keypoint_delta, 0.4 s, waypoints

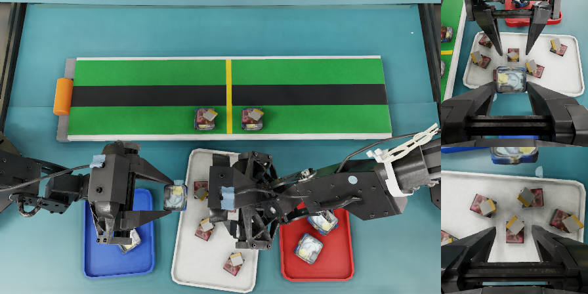R 11 656 87, -54 84 3, 4 0 100, 45. L -91 598 92, 81 59 -2, -3 1 -100, 42. Camera 685, 0 96 28, 100 0 0

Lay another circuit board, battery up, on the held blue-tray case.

R505506500504502500503502500 L514497506502498544499499461
